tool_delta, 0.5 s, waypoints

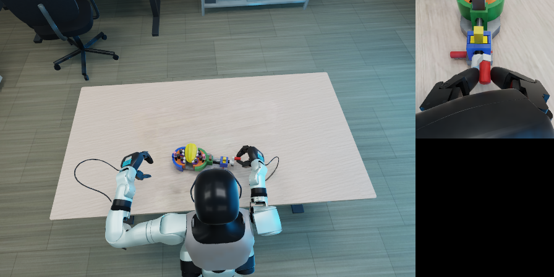R 123 1033 446, -73 68 8, 11 0 99, 13, tips -10 72 124, -9 93 122, -47 42 55. L -263 931 360, 50 87 -1, 2 0 100, 48, tips 13 52 127, 14 108 132, 46 40 54. Camera 1105, -2 88 47, 100 2 0

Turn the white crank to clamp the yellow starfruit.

R490510507499500501487t500500500i500500500 L500500500500500500505t500500500i500499500m500500500
